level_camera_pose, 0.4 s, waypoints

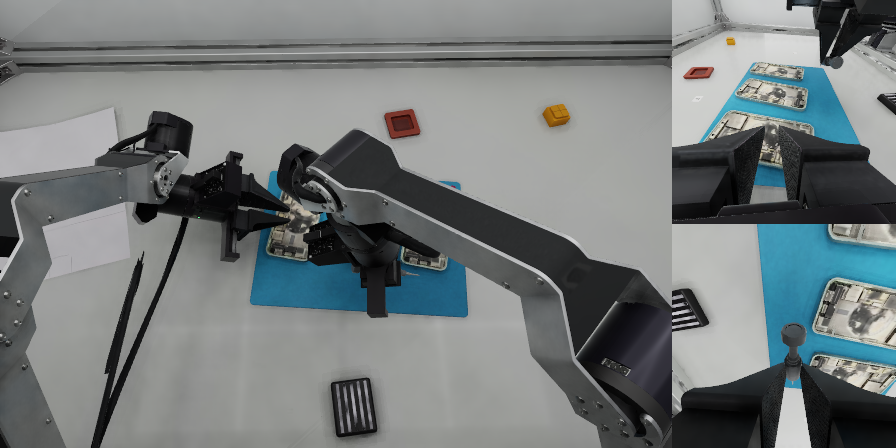R 74 564 187, 30 95 -3, 3 2 100, 16. L -81 590 284, 85 52 6, 6 2 -100, 19. Camera 636, 0 91 41, 100 0 0
R519641297530595497503502600016 L480648321585552506506502400019

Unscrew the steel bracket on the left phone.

R522646295550586509491494599000 L480648321585552506506502400018
